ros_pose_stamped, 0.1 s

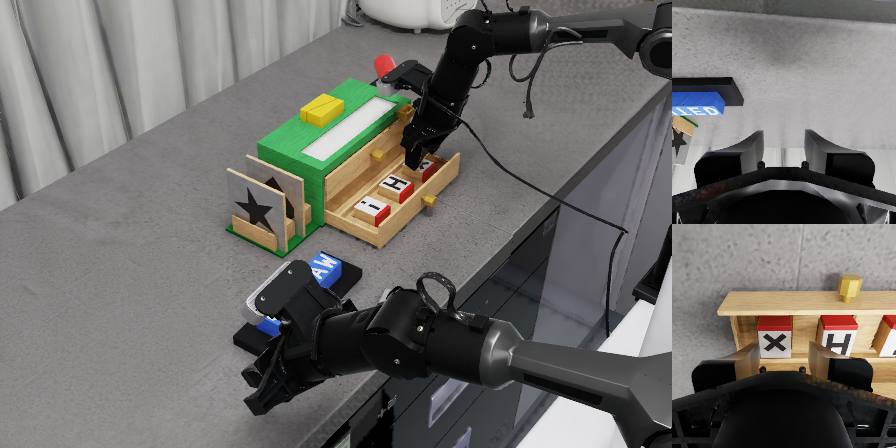R 395 -177 64, 27 2 -96, -5 100 1, 47. L 256 325 117, 74 6 -67, -8 100 0, 39. Camera -188 752 806, 49 -60 -63, -78 -63 0
right_pose: {position: {x: 0.3949, y: -0.1774, z: 0.0639}, orientation: {x: -0.025, y: 0.990, z: 0.007, w: 0.136}}
right_gripper: {position: 0.0471}
left_pose: {position: {x: 0.2557, y: 0.3247, z: 0.1169}, orientation: {x: -0.035, y: 0.912, z: 0.015, w: 0.409}}
left_gripper: {position: 0.0395}

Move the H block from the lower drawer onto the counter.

right_pose: {position: {x: 0.3913, y: -0.1486, z: 0.0714}, orientation: {x: -0.025, y: 0.991, z: 0.006, w: 0.132}}
right_gripper: {position: 0.0567}
left_pose: {position: {x: 0.2558, y: 0.3248, z: 0.1172}, orientation: {x: -0.035, y: 0.912, z: 0.015, w: 0.409}}
left_gripper: {position: 0.0405}
